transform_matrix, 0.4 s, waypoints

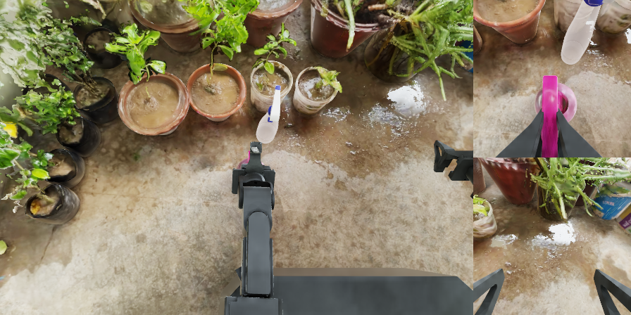R 605 -272 312, 84 -9 -54, -2 -99 13, 99. L 570 229 205, 63 0 -78, -2 -100 -1, 12. Base. Camera 380 290 950, 28 -3 -96, 0 -100 3
right matrix: 0.542 -0.022 0.840 0.605 0.097 -0.991 -0.089 -0.272 0.835 0.130 -0.535 0.312; gripper: 0.099
left matrix: 0.778 -0.019 0.628 0.570 -0.021 -1.000 -0.004 0.229 0.628 -0.010 -0.778 0.205; gripper: 0.012
base: 0.000 0.000 0.000

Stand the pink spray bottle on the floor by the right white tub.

left matrix: 0.774 -0.125 0.620 0.586 -0.103 -0.992 -0.072 0.185 0.624 -0.008 -0.781 0.204; gripper: 0.000
